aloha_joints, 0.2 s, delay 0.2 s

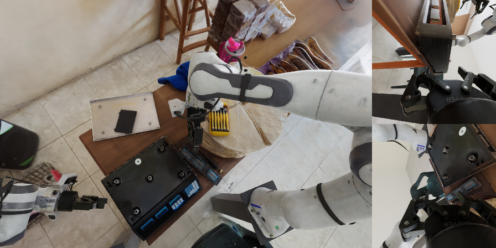R joints -14 17 41 -114 23 92 127, 336 -75 232, -71 24 -66, 64 -17 -75, 88. L joints 18 32 6 -139 -43 90 -87, 247 307 68, -39 -91 -16, -18 -10 98, 88. Camera 224 100 914, 28 -25 -93, -32 -93 15
[0.310, 0.564, 0.105, -2.433, -0.756, 1.575, -1.523, 1.00, -0.242, 0.295, 0.722, -1.993, 0.401, 1.606, 2.217, 1.00]

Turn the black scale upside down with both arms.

[0.325, 0.604, 0.116, -2.462, -0.817, 1.562, -1.583, 1.00, -0.225, 0.335, 0.712, -1.996, 0.450, 1.640, 2.289, 1.00]
